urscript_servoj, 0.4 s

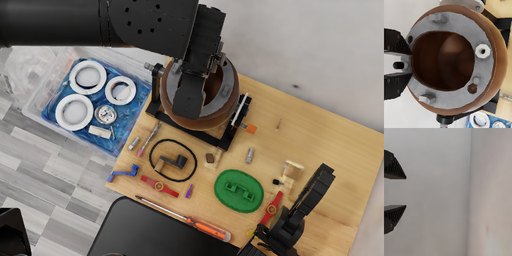R joints 34 -9 20 -123 -83 -37 35, 383 -225 200, 86 -11 50, 47 -17 -86, 44. L joints 59 147 66 -100 -8 -15 -73, 514 103 212, 42 5 -91, -13 99 -1, 29. Camera 211 -4 884, 21 9 -97, 42 -91 0
servoj([0.5929, -0.1582, 0.3532, -2.1496, -1.4506, -0.6498, 0.6077]) # right
rq_move(152) # right
servoj([1.0225, 2.5615, 1.1550, -1.7384, -0.1317, -0.2594, -1.2669]) # left
rq_move(187) # left

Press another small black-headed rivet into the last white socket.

rq_move(150) # right
servoj([0.9956, 2.5473, 1.2131, -1.7410, -0.0434, -0.2482, -1.2568]) # left
rq_move(183) # left
